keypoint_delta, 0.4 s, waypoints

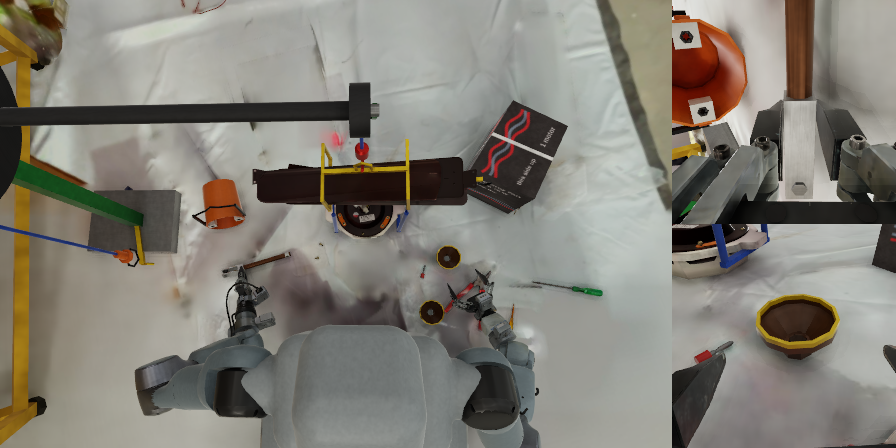R 310 1519 114, -41 38 83, 90 -1 44, 101. L -425 1563 142, -23 51 83, 12 86 -50, 20. Camera 1591, -6 98 19, 100 6 0

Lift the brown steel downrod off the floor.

R500500500500500500500500500 L499507502498482511503516491
